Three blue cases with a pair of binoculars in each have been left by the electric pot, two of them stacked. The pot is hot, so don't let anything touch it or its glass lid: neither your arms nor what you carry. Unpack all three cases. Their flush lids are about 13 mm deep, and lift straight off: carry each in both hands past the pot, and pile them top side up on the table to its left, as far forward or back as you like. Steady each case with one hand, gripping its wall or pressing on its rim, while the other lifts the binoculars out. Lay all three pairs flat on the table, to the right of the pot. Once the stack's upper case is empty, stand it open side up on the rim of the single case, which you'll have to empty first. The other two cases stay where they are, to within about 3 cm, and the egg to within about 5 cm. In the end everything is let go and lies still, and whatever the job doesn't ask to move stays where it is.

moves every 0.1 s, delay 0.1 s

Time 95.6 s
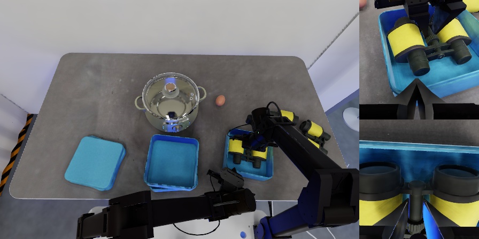C563 R573691316502600506598499480017 L553683293541554573587500451000

R500471500 L497511496498502504500
R500476501 L497510497498502504500
R500480500 L497510497498502504500
R500481498 L497510497498502504500
R500479499 L498509496498502503500
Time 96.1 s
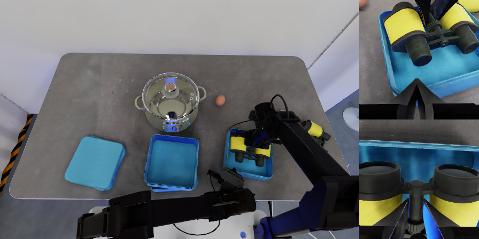C563 R573682316502600505598499480017 L553683293541554573587500451000

R500481500 L498509496498502503500
R500485500 L497509497498502503500
R500487500 L497509497498502503500
R500488500 L498509496498502503500
R500488500 L498509496498502504500
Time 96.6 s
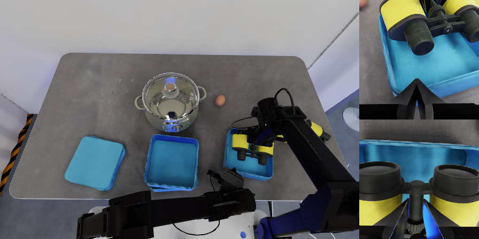C563 R573676317502600505598499480017 L553683293541554573587499451000

R500488500 L498509497498502504500
R500489500 L497509497498502504500
R500492500 L498509497498502503500
R499495500 L498509496498502503500
R499496500 L498509496498502503500
